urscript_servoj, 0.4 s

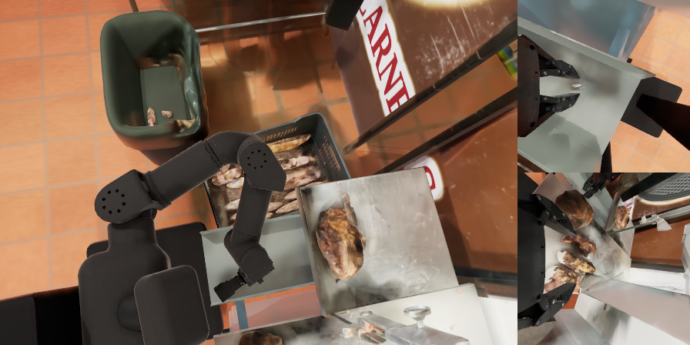R joints 32 -23 -79 -153 -17 73 80, 266 -442 148, 76 30 -58, 37 -93 1, 108. L joints -106 20 -126 -134 14 41 -49, 270 28 -84, 0 0 -100, -44 90 0, 38. Camera 194 59 1148, 13 23 -96, 98 -18 9
servoj([0.5516, -0.4031, -1.3809, -2.6676, -0.2909, 1.2694, 1.4037]) # right
rq_move(0) # right
servoj([-1.8551, 0.3572, -2.2007, -2.3311, 0.2385, 0.7194, -0.8607]) # left
rq_move(164) # left

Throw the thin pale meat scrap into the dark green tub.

servoj([-1.8443, 0.3513, -2.2084, -2.3208, 0.2317, 0.7206, -0.8527]) # left
rq_move(166) # left
